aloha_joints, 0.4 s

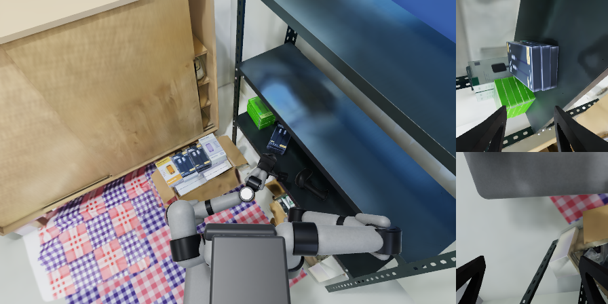R joints -78 83 -118 -141 9 54 -50, 77 -225 441, -43 -1 -90, 89 -15 -43, 89. L joints -16 14 -68 -116 -84 42 -46, 453 -156 521, 77 -43 -47, -41 23 -88, 43. Camera -174 29 1640, 51 1 -86, 3 -100 1
[-0.282, 0.242, -1.182, -2.029, -1.474, 0.742, -0.799, 0.48, -1.363, 1.457, -2.062, -2.467, 0.150, 0.936, -0.881, 0.99]

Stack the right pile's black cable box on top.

done
